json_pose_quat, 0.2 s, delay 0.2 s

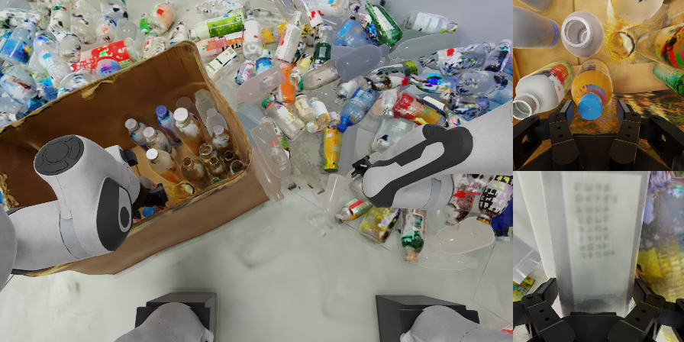R 384 -212 56, -10 15 -98, -83 -56 0, 85. L 284 379 230, -8 -2 -100, 41 -91 -1, 52. Camera 172 104 938, 29 2 -96, 1 -100 -1
{"right": {"position": [0.384, -0.212, 0.056], "rotation": [0.041, -0.879, 0.469, 0.080], "gripper": 0.085}, "left": {"position": [0.284, 0.379, 0.230], "rotation": [0.004, 0.977, 0.212, -0.040], "gripper": 0.052}}

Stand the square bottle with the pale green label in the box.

{"right": {"position": [0.385, -0.212, 0.052], "gripper": 0.041}, "left": {"position": [0.291, 0.376, 0.346], "rotation": [0.006, 0.976, 0.217, -0.032]}}
